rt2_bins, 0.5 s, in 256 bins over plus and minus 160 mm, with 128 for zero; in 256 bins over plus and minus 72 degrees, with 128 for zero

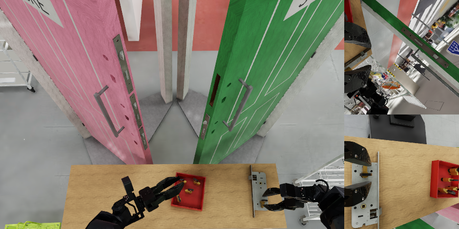R 324 -404 -79, 5 54 -84, 100 -10 0, 35. L 393 -38 44, 46 -89 -6, -64 -38 67, 42. Camera 149 -3 1148, 44 -1 -90, -4 -100 0

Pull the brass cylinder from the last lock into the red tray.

0 128 128 120 128 128 128 255 128 128 128 128 128 128 139
